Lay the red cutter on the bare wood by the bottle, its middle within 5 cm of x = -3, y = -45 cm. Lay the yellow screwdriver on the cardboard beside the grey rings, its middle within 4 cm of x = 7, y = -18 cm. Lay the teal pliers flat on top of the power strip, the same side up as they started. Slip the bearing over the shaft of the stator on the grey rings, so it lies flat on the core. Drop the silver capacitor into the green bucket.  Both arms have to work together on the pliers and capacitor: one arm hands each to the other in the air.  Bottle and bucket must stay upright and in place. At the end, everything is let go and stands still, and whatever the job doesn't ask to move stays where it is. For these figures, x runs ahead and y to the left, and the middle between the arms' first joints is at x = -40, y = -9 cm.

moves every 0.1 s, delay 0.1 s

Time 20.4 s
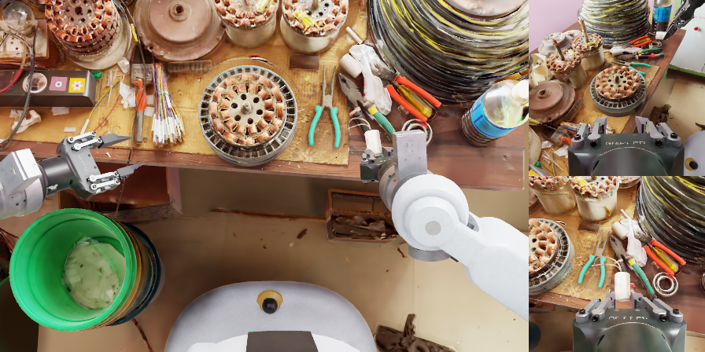C579 R549763314492588547598500518023e633707232 L459744311566568533538509408045e372665210

R468491508500482500490 L519505513498518504500
R470492509501482499490 L517508512498518506500
R470493509501482499490e506460549 L520509511498518505500
R469494510501482499490 L523505511498518503500
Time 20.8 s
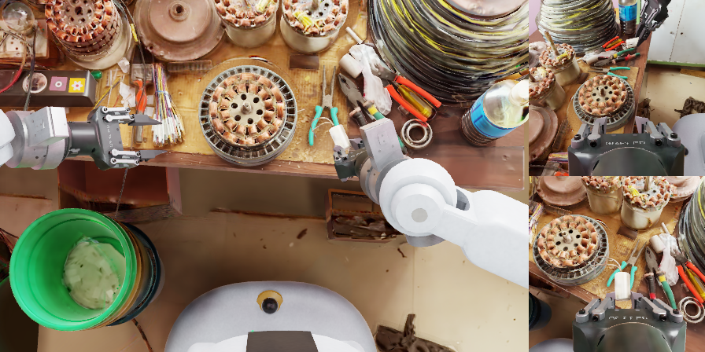C579 R535760315478588543590501544023e635695249 L469745315569571513512507401045e377633248

R469494511501483499490 L523502515499518503500
R467495511501482499490e490460549 L523502516499519503500
R467495511501482499490e486456548 L524502516499518503500
R469495512501483498490 L524502518499518503500
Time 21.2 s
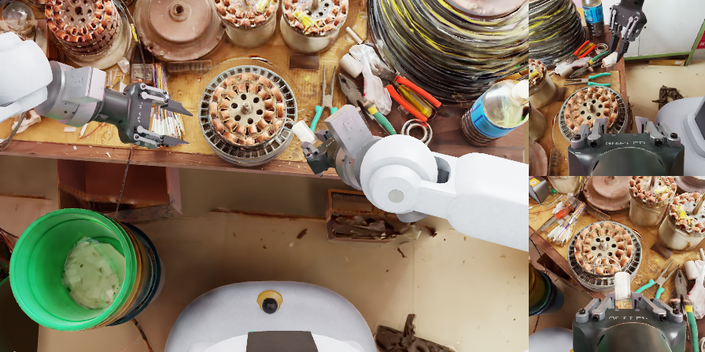C579 R522759317469587537578501563023e632682265 L478746319567574494487504401045e390629268

R468495512501482498490 L524502517499518503500
R468495511501482499490e476462538 L525503518500517503500
R471495512501484499490 L525503516500517503500
R485498509501491499490 L515502511500510501500
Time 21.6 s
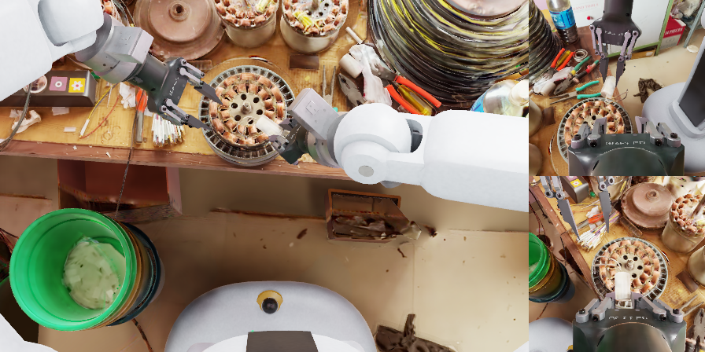C579 R508757320460587528559501581023e624668280 L489747324560576475460501408045e405630284

R491499506501495499490e488479514 L512507507500504500500
R492500503500495499490e487475514 L511514500499504501500
R491498504501495499490 L516512497499505501500
R495499504500497500490 L511508500
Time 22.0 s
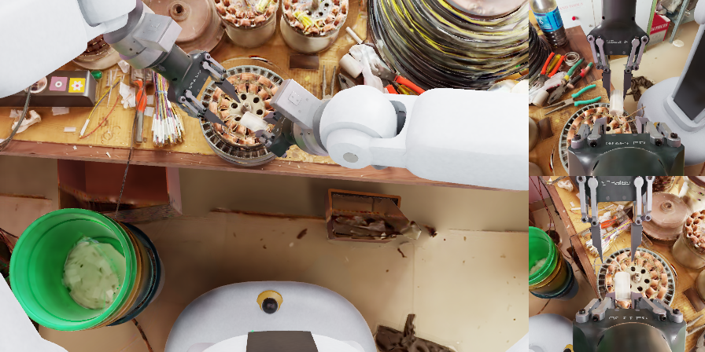C579 R502756322459588525551499586023e618659286 L495751325556577468451499413045e414634291

R497500501e491481507 L507507499
R500500502e490475508 L505508498
R502500501 L505507497
L504506497
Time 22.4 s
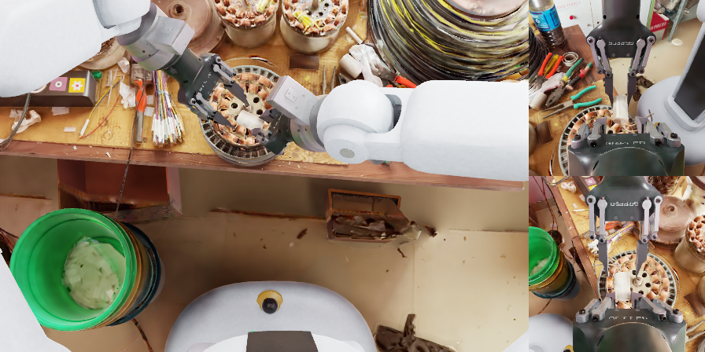C579 R502756322458587524550500587023e615653289 L497753325556577468451499413045e417635293

Re491481506 L504505497
Re487473507 L504505497
R502499502 L504505496
L504505497
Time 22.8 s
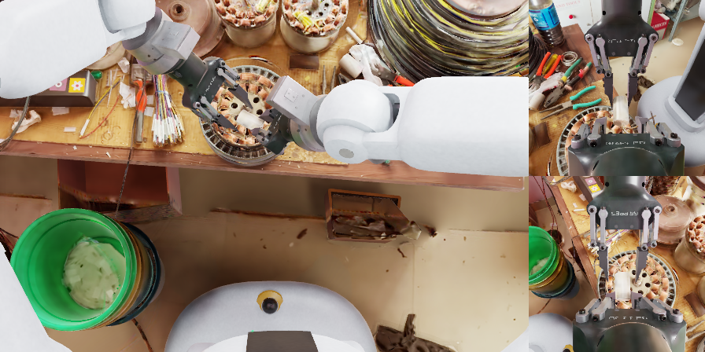C579 R501756322458587524549500587023e613648290 L499755324556577468451499413045e418636293

Re490482504 L502503498
Re490482504
R501500502
hold
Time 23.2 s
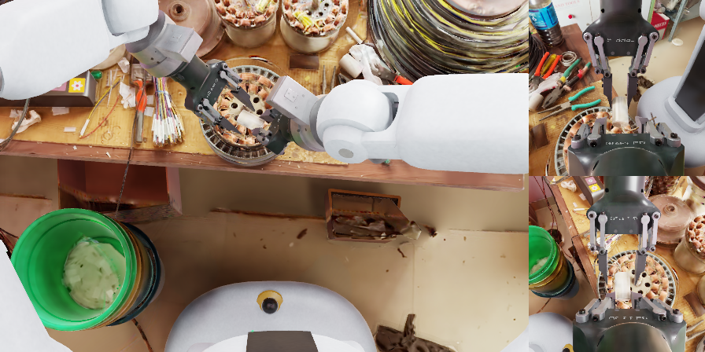C579 R502756322458588524549500587023e611645290 L500756324556577468451499413045e418637294

hold
hold
hold
hold
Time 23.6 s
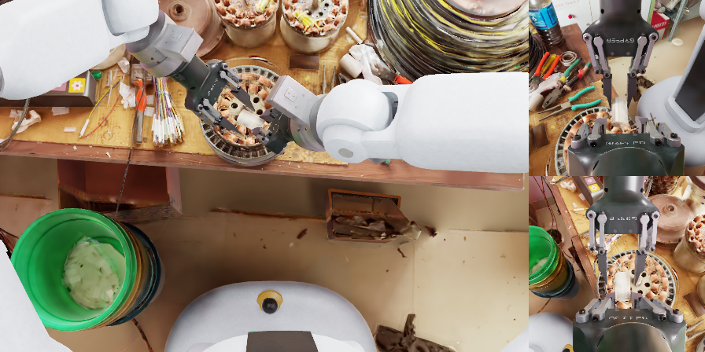C579 R502756322458588524549500587023e611644291 L500756324556577468451499413045e418637294

hold
hold
hold
L500500500500501500460
L500500500500501500460
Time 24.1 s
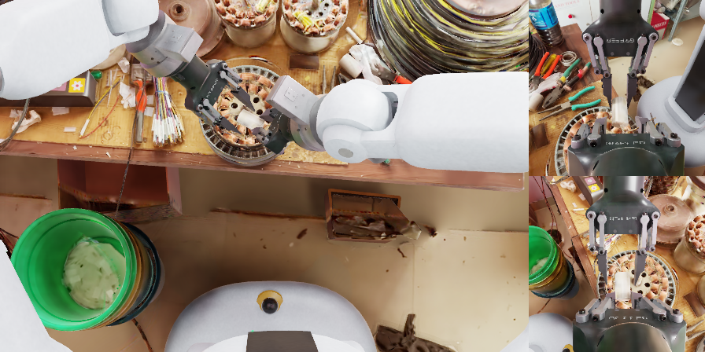C579 R502756322458587524549500587023e610644291 L500756324555577468451499413034e418637294

L500500500500500500466
L500500499500500500476
L500500499500500500476
L500500499500500500476
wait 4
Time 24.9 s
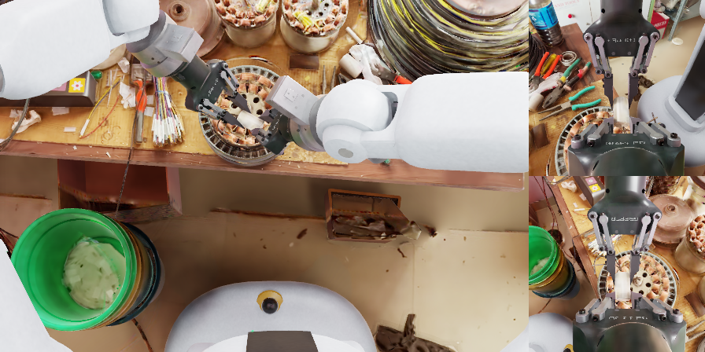C579 R501756322458587524549500587023e610643291 L500757324555577468451499413024e418637294

R501500500501500499540
R501500500501500499540
R500500499500500500539e492486503
R499500497499499500519e490482503
R507488495500500500506
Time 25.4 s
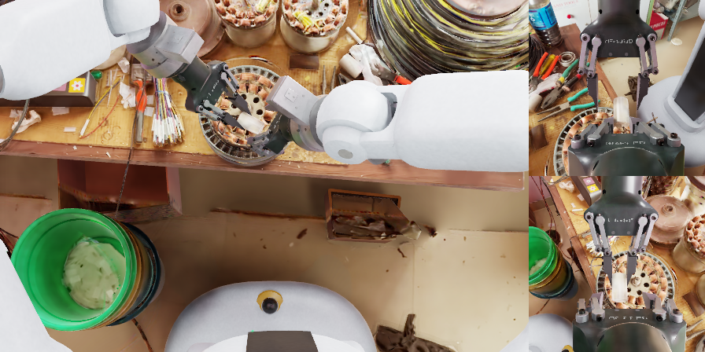C579 R502756322458588524550499587064e610641291 L500756323555577468450499413024e418637294

R513477493
R521479493499509500500e514477484
R525488493498516500500e513483486
R526500494498517500500 L488502495
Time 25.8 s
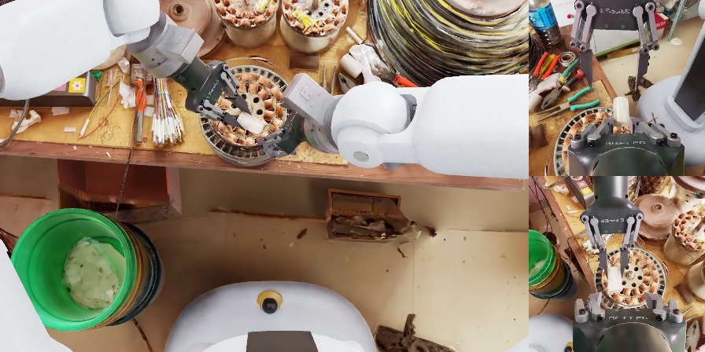C579 R510749321462588529560500580067e614636286 L500756323555577468450499413024e417636293

R524506495498517500500 L476504488501499502490
R521507496498515500500 L469506481501499503490
R517507495498513500500 L472505478501500502490
R515506497498512500500 L472505479501500502490
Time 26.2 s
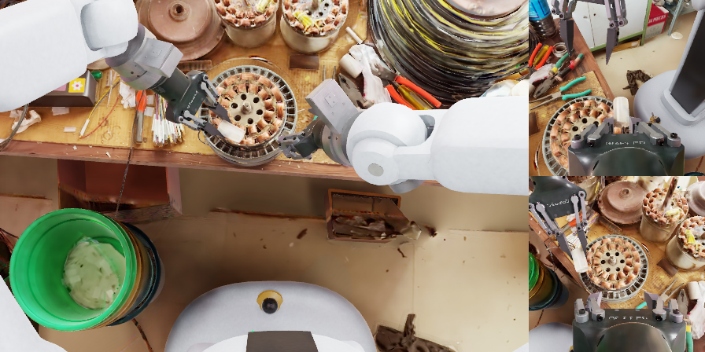C579 R518751321469589534575501566067e619636283 L490758319554579470452500412024e411634289

R515506496498512500500 L472504479
R516506497498513500500 L472504480501500502490
R516506496498512500500 L471505480501500503490
R516506497499512500500 L472505479501499502490
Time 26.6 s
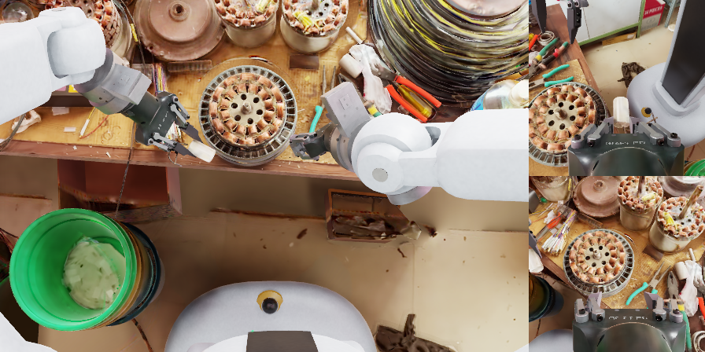C579 R524753321475589537585502552067e621638282 L477761312551581472452500412024e403632282

R516506497498513500500e506508496 L471505480501499502490
R516507496498512500500e506509496 L471505479
R515505498499512501500 L473504481501500502490
R515506497498513500500 L472505481501499502490
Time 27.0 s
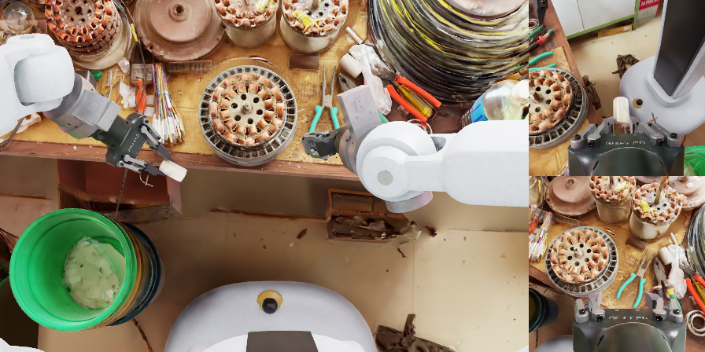C579 R532755320483590540594503535067e624642280 L463763303548584474453500412024e393631273

R515506498498513500500 L473505481501499502490e477503476
R515506499499512500500 L471506480501499502490e477505475
R517506499499512500500 L472505480500500502490
R517506498498512500500 L473505481501500502490
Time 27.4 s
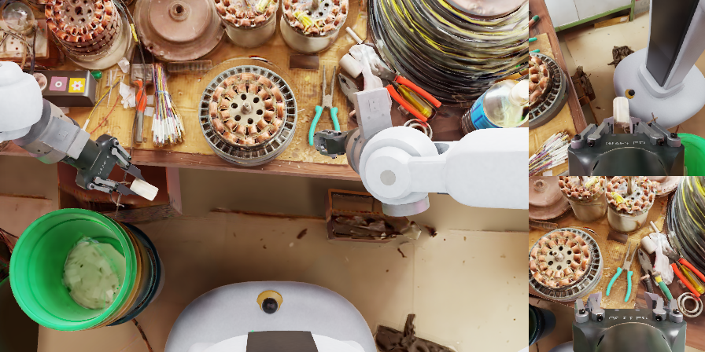C579 R538757321489591540598503520067e625644279 L452766296546586476454500411024e386631264

R517507498498513500500e505509496 L473507482501500502490
R518508500499513500500e505511497 L472510481501499502490
R517508499499513500500 L473510483501499502490e482510473
R518508499499513499500 L474511483501499502490
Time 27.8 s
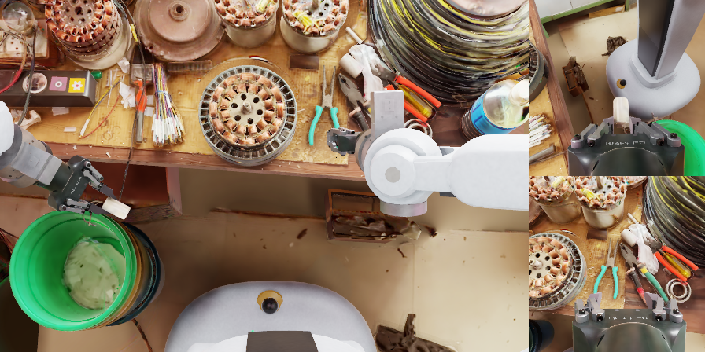C579 R545760320496592540600503503067e627648278 L440769289543588478455500411024e379633254

R519509500499513500500 L474513484
R519509500498513500500 L474514484501499502490
R520510500498513499500 L473516486
R520510501499513499500e504511496 L474517486501499502490
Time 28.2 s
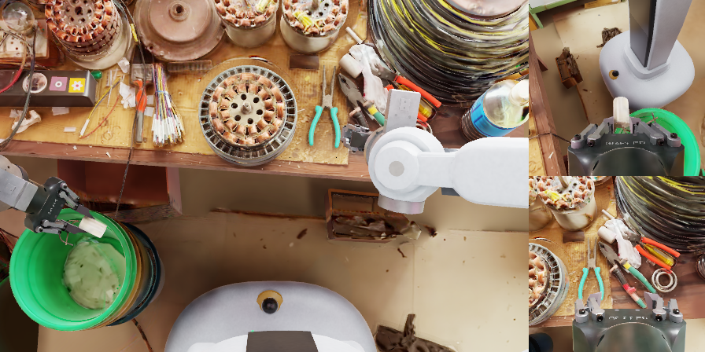C579 R552763321504593537599502485067e629651276 L429775282540589480456499410024e374637244

R521511500499513500500e506512494 L474518487501499503490
R521512501499513500500 L475519487
R522513501499513500500 L475521488501499502490e493514483
R522513501499513500500 L474523487501499502490e493515484
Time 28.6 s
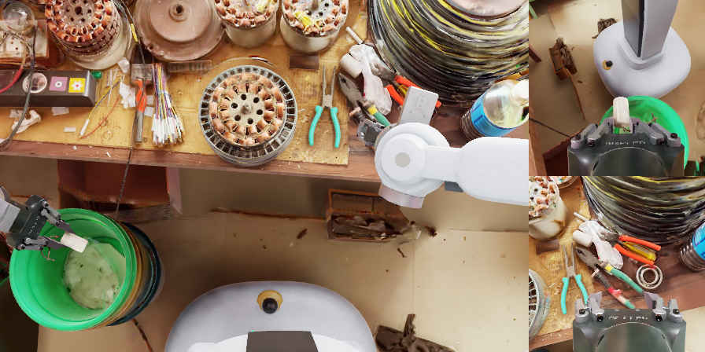C579 R561768321510593535595502468067e631655274 L419783276538591481456499410024e371641238

R521514501499513499500 L478521488501499502490
R518513502499511499500e503513495 L480518491
R516511501499509500500e504513493 L484516492501499501490
R513509500500508500500 L487513494
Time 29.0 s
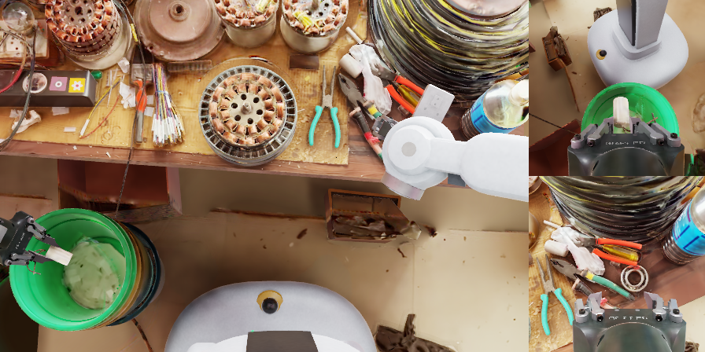C579 R569774322516594531588500452067e632659272 L409792271535592483458500409024e370646234

R509507501500506500500 L491509495
R507506500500504500500 L492507497500500501490
R506504501500504500500 L493506498
R505504501500504500500 L494505498
